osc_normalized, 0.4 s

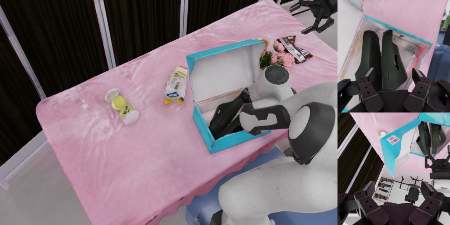R 402 -212 415, 29 78 -55, -95 14 -29, 85. L 296 -1 153, 22 -16 -96, -95 -26 -17, 68. Camera -154 637 1213, 48 -28 -84, -51 -86 0

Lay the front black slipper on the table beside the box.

[0.004, -0.004, 0.000, 0.004, -0.001, 0.007, -1.00, -0.002, -0.001, -0.001, 0.000, 0.000, 0.000, -0.60]
